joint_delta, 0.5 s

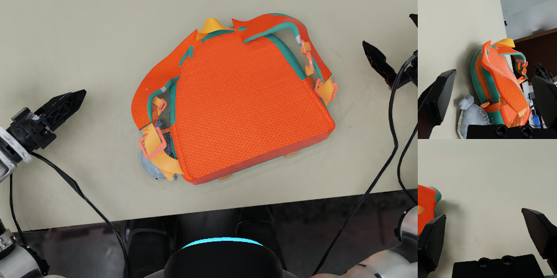R joints -52 -69 14 36 44 28 50, 407 -267 176, 80 48 -37, 51 -86 -1, 82. L joints -20 51 26 18 -90 72 -22, 313 225 138, 72 -66 -21, -18 -47 86, 82. Camera 115 10 914, 17 0 -99, 1 -100 0

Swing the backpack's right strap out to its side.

R518491478516514487493501 L500500500500500500501501
